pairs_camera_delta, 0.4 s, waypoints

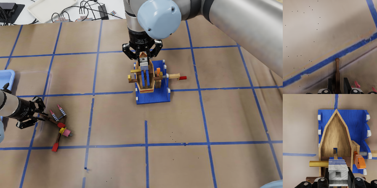R 9 -123 626, 7 49 87, 99 -11 -2, 31. L -427 98 720, 15 34 93, 42 -87 25, 23. Camera 698, -5 -41 -91

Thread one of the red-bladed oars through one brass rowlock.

R: position x=+0 y=+0 z=+0 grip=-30 | L: position x=+1 y=+3 z=+7 rotation rx=+0.4 ry=+0.2 rz=-0.1 grip=-23
